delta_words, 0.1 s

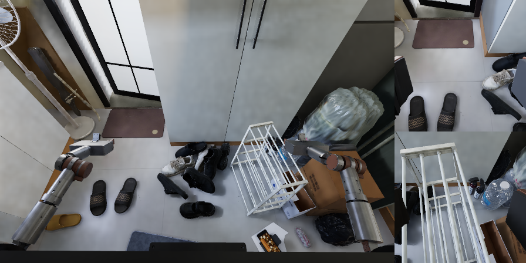R 470 769 502, 2 68 74, 100 0 -3, 72. L -457 767 502, 1 67 74, 100 0 -1, 72. Base. Camera 1439, 0 81 59, 100 0 0

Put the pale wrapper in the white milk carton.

R right 0 L right 0 B510501500
